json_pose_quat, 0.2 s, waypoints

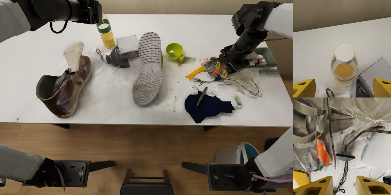R 380 -296 61, -3 0 -100, -92 -39 3, 23. L 509 209 221, 79 -15 -59, -18 -98 1, 58. Camera 57 2 542, 39 1 -92, 2 -100 -1
{"right": {"position": [0.380, -0.296, 0.061], "rotation": [0.007, 0.832, -0.554, -0.014], "gripper": 0.023}, "left": {"position": [0.509, 0.209, 0.221], "rotation": [0.044, 0.888, -0.077, 0.451], "gripper": 0.058}}

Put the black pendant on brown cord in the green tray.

{"right": {"position": [0.380, -0.296, 0.076], "rotation": [0.002, 0.832, -0.555, -0.008], "gripper": 0.022}, "left": {"rotation": [0.044, 0.887, -0.079, 0.452]}}
